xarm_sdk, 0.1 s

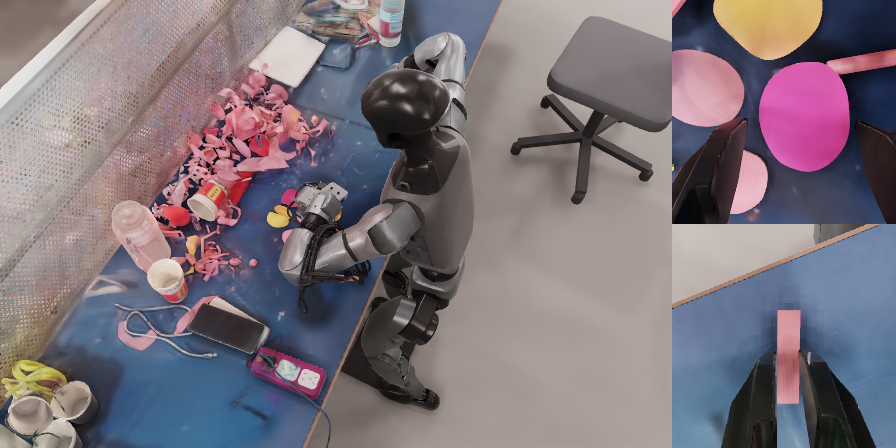R 104 -263 18, -34 9 -94, 31 95 -2, 11. L 198 51 20, -1 -21 -98, -98 20 -3, 59. Camera -163 660 1158, 25 -48 -84, -89 -46 -1
right.set_servo_cartesian([104.5, -262.7, 18.4, -178.8, -20.7, 161.4])
right.set_gripper_position(114)
left.set_servo_cartesian([198.4, 50.7, 19.7, -178.3, -11.9, -102.0])
left.set_gripper_position(610)

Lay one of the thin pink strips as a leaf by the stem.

right.set_servo_cartesian([104.3, -253.8, 50.0, -179.6, -21.4, 160.2])
right.set_gripper_position(39)
left.set_servo_cartesian([198.8, 52.5, 45.4, -178.8, -12.0, -102.0])
left.set_gripper_position(609)
